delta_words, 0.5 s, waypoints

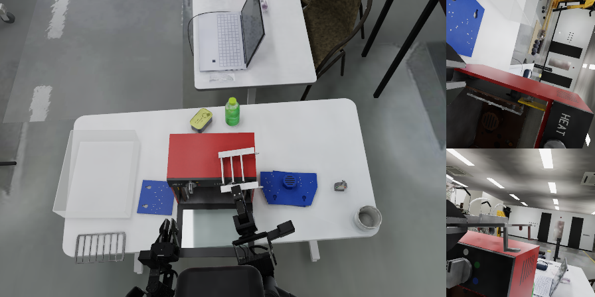R 17 1007 367, -24 -2 97, 16 99 6, 4. L -207 1212 326, 8 13 99, 96 -28 -4, 16. Camera 1329, -2 89 45, 100 2 0

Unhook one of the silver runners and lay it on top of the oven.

R left 17 down 9 away 43 tipnear 2 cw 4 tipleft 1 close 4 L right 44 up 9 away 35 tipnear 1 ccw 2 tipleft 14 close 1
